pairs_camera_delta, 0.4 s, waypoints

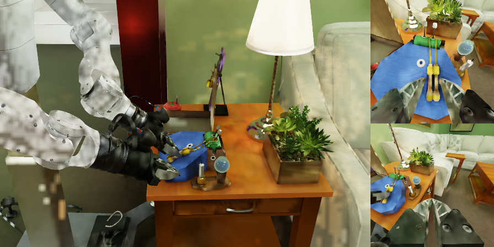R -29 126 866, 78 30 55, 39 45 -80, 7. L -28 88 1107, 70 55 45, 25 40 -88, 32. Camera 681, 0 -87 -49

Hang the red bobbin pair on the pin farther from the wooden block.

L: position x=-17 y=-36 z=-24 rotation rx=+1.9 ry=+3.9 rz=-7.0 grip=+9
